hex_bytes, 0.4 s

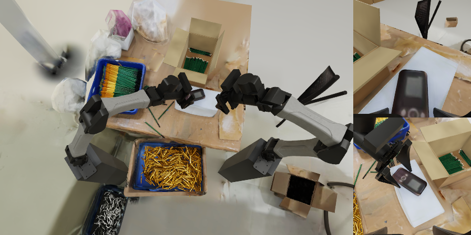R 210 772 379, -58 68 45, 61 -1 79, 74. L 70 894 461, 81 49 32, 36 0 -93, 74. Camera 1000, 1 93 36, 100 -1 0

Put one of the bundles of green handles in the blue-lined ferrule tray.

8008008008008008000009B87F74CD8AD7E07B200E
